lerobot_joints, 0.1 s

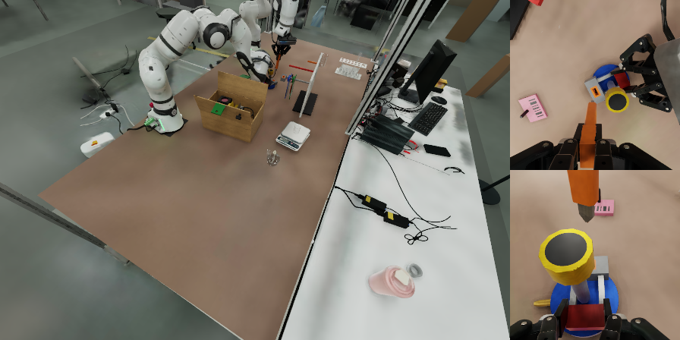R joints 48 49 11 -88 -129 183 117, 316 173 40, 25 62 -74, 92 -39 -2, 44. L joints -36 -4 -6 -133 0 119 8, 350 227 207, -12 10 -99, -76 -65 3, 15. Camera 847 -1159 868, -23 55 -81, 88 47 7
{"right_j1.pos": 48.5, "right_j2.pos": 49.2, "right_j3.pos": 11.4, "right_j4.pos": -87.8, "right_j5.pos": -128.7, "right_j6.pos": 183.0, "right_j7.pos": 117.1, "right_grip.pos": 50, "left_j1.pos": -35.9, "left_j2.pos": -3.9, "left_j3.pos": -6.1, "left_j4.pos": -132.9, "left_j5.pos": 0.2, "left_j6.pos": 119.4, "left_j7.pos": 8.0, "left_grip.pos": 17}

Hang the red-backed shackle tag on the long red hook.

{"right_j1.pos": 55.6, "right_j2.pos": 43.7, "right_j3.pos": 3.9, "right_j4.pos": -91.7, "right_j5.pos": -121.3, "right_j6.pos": 182.7, "right_j7.pos": 116.4, "right_grip.pos": 4, "left_j1.pos": -36.0, "left_j2.pos": -3.9, "left_j3.pos": -6.1, "left_j4.pos": -132.9, "left_j5.pos": 0.3, "left_j6.pos": 119.6, "left_j7.pos": 8.0, "left_grip.pos": 0}
